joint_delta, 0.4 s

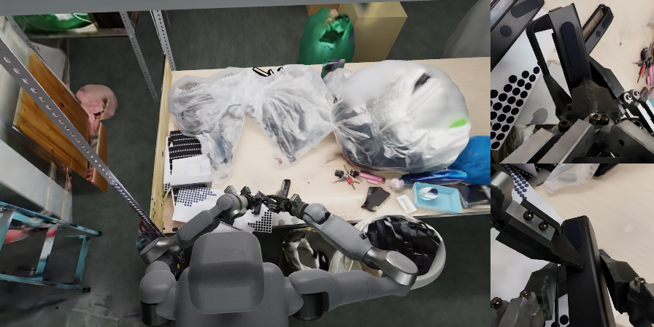R joints -36 17 -23 110 57 -15 -13, 473 -158 97, 51 62 -59, 77 -63 0, 42. L joints 27 -74 25 -104 -125 -1 -64, 468 -161 117, 39 -61 -70, 37 -59 72, 0. Camera -85 -31 1395, 51 -2 -86, -3 -100 0

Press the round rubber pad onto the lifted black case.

R500500500500500501500489 L494493504504501493492500
